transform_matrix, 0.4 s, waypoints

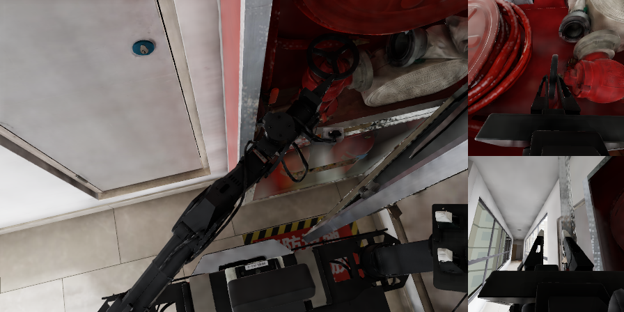R 39 -195 447, 23 57 79, 92 -39 0, 31. L 396 -249 167, 55 -82 17, 10 -14 -99, 14. Camera 51 46 862, 31 -7 -95, -23 -97 0
right matrix: -0.306 0.923 0.234 0.039 -0.729 -0.385 0.566 -0.195 0.613 0.003 0.790 0.447; gripper: 0.031
left matrix: -0.827 0.097 0.553 0.396 -0.562 -0.141 -0.815 -0.249 -0.001 -0.985 0.171 0.167; gripper: 0.014

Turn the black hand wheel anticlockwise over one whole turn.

right gripper: 0.032
left matrix: -0.825 0.103 0.556 0.380 -0.566 -0.144 -0.812 -0.268 -0.003 -0.984 0.177 0.169; gripper: 0.000
